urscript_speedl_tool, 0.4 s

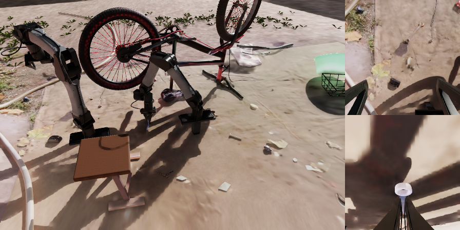R -159 934 1163, -1 92 -38, 100 -3 -9, 7. L -688 517 1126, -15 88 46, 96 2 29, 98. Camera 951, 0 60 80, 100 0 0

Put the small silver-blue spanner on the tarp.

speedl(in_tool([0.000, 0.000, 0.000, 0.00, 0.00, 0.00]), a=5) # right
rq_move(118) # right
speedl(in_tool([0.016, 0.001, 0.077, -0.07, -0.04, 0.13]), a=5) # left
rq_move(0) # left
